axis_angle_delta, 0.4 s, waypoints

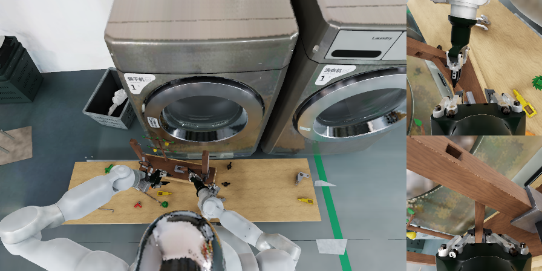R 513 51 208, 82 41 -40, -12 -56 -82, 14. L 427 145 308, 24 -53 -81, -72 47 -51, 38. Camera 41 -41 1491, 47 1 -88, -3 -100 -2

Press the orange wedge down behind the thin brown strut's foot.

right position: 0.1 -0.3 0.0; rotation: -0.49 -0.32 -0.81 0.4; gripper: 0.0
left position: 0.0 6.9 -6.5; rotation: -0.56 0.46 0.68 25.6; gripper: 3.7
